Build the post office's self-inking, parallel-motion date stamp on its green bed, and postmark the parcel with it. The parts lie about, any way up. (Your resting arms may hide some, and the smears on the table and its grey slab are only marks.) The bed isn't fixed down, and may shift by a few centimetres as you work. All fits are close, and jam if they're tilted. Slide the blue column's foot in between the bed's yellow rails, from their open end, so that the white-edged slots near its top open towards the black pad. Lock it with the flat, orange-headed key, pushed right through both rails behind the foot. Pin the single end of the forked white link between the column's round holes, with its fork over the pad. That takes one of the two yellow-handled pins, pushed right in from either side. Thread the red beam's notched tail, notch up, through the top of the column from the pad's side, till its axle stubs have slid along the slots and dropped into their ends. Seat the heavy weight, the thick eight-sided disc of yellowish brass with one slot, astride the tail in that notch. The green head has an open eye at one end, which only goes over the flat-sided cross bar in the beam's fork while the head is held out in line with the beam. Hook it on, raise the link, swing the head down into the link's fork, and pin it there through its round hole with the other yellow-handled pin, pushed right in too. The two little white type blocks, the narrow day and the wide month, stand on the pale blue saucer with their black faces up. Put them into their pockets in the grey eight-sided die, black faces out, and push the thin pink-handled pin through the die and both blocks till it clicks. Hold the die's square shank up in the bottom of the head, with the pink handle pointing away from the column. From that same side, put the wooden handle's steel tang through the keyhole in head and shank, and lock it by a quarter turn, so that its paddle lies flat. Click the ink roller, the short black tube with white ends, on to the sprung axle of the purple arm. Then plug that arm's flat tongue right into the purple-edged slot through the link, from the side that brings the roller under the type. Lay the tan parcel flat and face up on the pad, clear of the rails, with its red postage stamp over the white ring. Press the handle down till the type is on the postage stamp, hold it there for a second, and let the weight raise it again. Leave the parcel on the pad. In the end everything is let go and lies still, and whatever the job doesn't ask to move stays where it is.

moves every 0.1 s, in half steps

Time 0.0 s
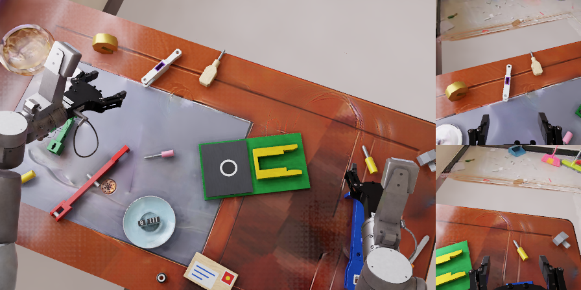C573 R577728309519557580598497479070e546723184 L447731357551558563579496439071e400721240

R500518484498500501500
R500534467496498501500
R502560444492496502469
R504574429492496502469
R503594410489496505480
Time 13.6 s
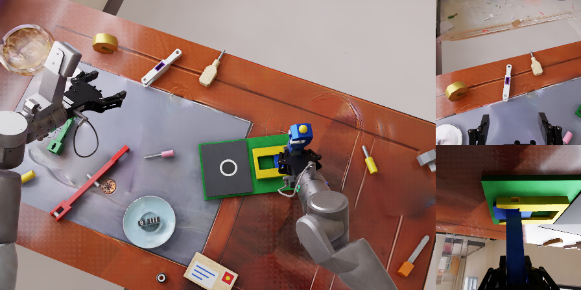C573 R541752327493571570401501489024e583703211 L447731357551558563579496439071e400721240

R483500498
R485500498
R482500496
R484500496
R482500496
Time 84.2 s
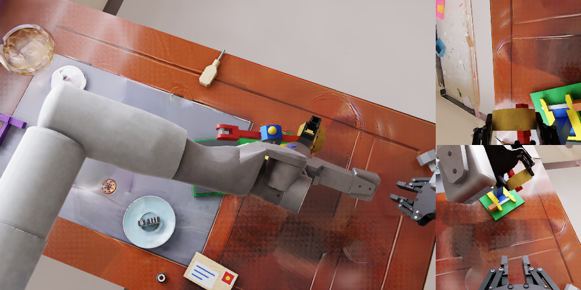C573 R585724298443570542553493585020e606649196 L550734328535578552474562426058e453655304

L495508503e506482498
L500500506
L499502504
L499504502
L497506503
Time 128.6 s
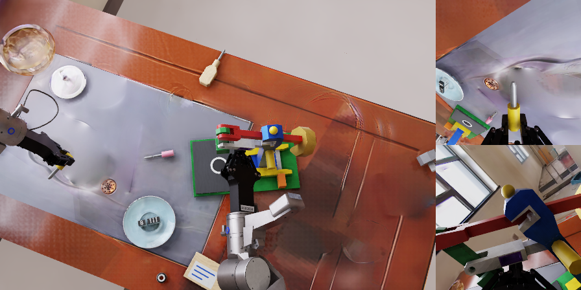C573 R512737327498500600573568502000e565717204 L421757323546588491443538573016e360658270

L627452541476476457490
L624452539476476457490
L623454536474476455490
L623456534474476455490e537558531
L623458534474478457490e538562527
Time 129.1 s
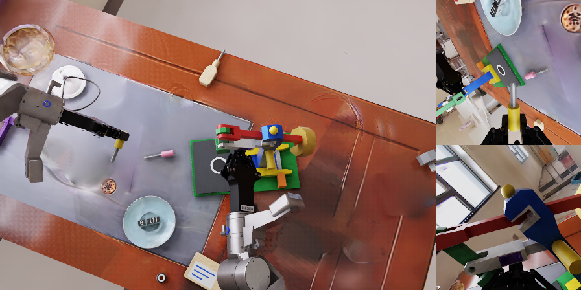C573 R512737327498500600573568502000e565717204 L457743333583555487455578543016e370671281

L625456533472476456490
L624456531472476456490
L622458530474476457490
L622458532474476457490
L611462527475480461490
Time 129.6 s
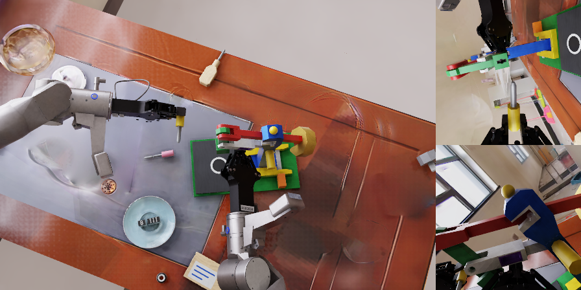C573 R512737327498500600573568502000e565717204 L489732341599516499484598513016e381685285

L601464523478482464490
L578472521484484471490
L560478515488488478490
L530488511493494489490
L509494504
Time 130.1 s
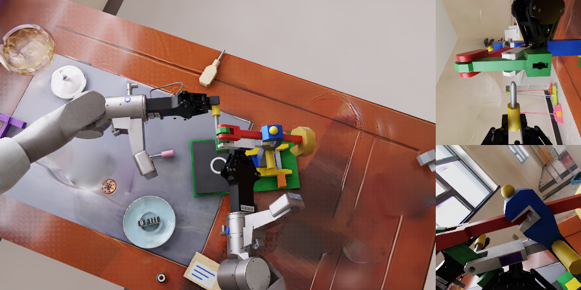C573 R512737327498500600573568502000e565717204 L504727344600498508502600501016e391694287

L500496506
L501496504
L501494504
L501494504
L501494504
L501496504
L501496504
L501496504
L501496502
L501496502
L501496502
L501496502
L501496502
L501496502
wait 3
L506496498501498498490
L512496497
L511498495499498498490
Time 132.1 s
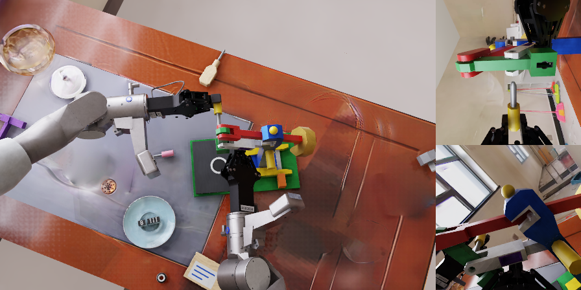C573 R512737327498500600573568502000e565717204 L505725345600497509503600502016e391694287

L506500492
L501502487
L499504488
L498504492
L498504494
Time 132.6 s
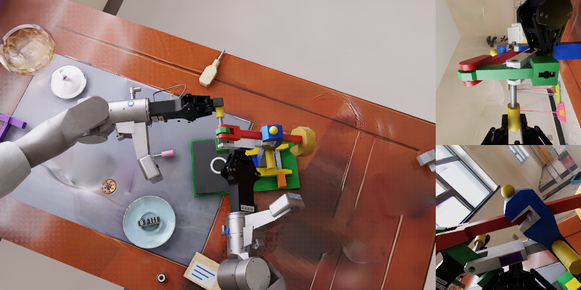C573 R512737327498500600573568502000e565717204 L506725342599496509504600502016e390694286

L498504494
L498504492
L498504492
L499504490
L501504487
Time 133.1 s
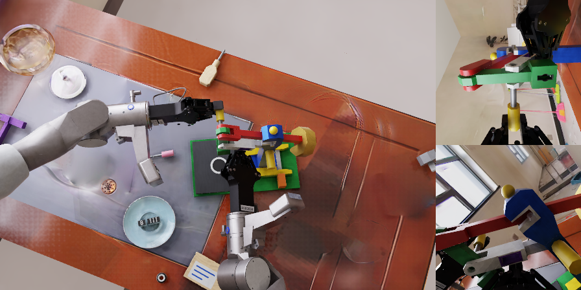C573 R512737327498500600573568502000e565717204 L506725341599496510504600502016e389694285

L500502485
L498504486
L498504486
L500504485
L500504485
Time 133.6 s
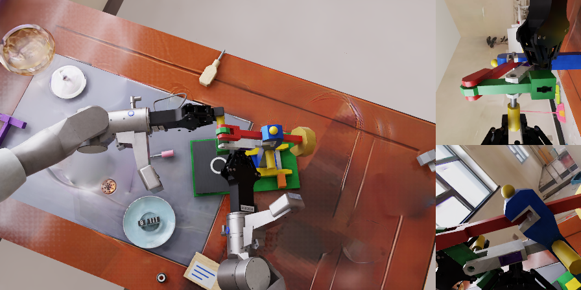C573 R512737327498500600573568502000e565717204 L506725337599496510504600502016e387694284

L500504485
L500504485
L500504485
L498504486
L499504488
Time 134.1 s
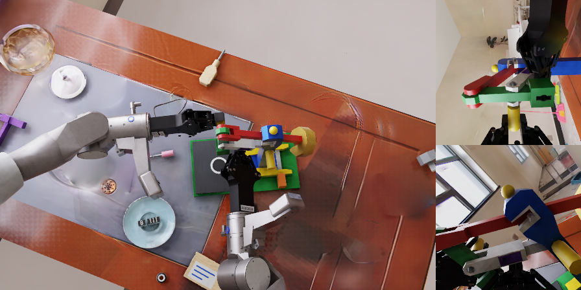C573 R512737327498500600573568502000e565717204 L506725334599496510504600502016e386694283

L499504490
L499504490
L500504492
L500504494
L499504496
